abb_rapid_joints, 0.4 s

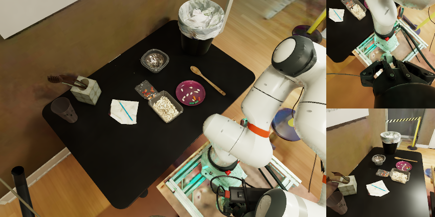R joints 104 -47 33 -159 18 90 -19, -152 125 324, 31 -31 -90, -69 -72 0, 27. Camera -17 362 1152, 35 -30 -89, -64 -77 0
MoveAbsJ [103.9,-47.1,32.7,-158.7,17.6,90.0,-19.0], vmax, fine, tool0;
g_MoveTo 26.9;

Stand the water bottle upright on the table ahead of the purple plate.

MoveAbsJ [103.2,-46.9,32.2,-157.5,16.4,88.2,-19.1], vmax, fine, tool0;
g_MoveTo 12.2;
